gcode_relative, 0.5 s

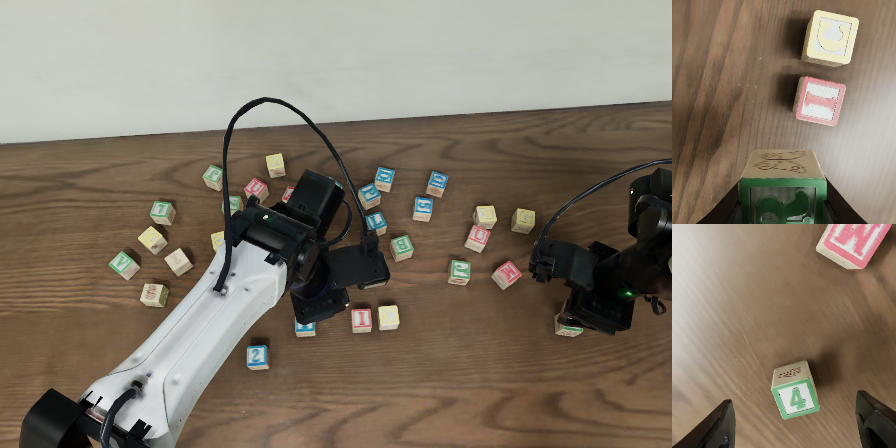R 349 -353 92, 3 13 -99, 88 -47 -3, 56. L 383 -15 89, 3 -29 -96, -98 -20 3, 29. Camera 168 -15 749, 45 -2 -89, -7 -100 -1

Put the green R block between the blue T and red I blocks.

T1 G91 G1 X1.0 Y-6.2 Z-16.4 A-1.8 B-0.3 C5.6 S56.8
T2 G91 G1 X-8.9 Y1.1 Z-28.4 A0.4 B1.3 C-3.9 S14.6
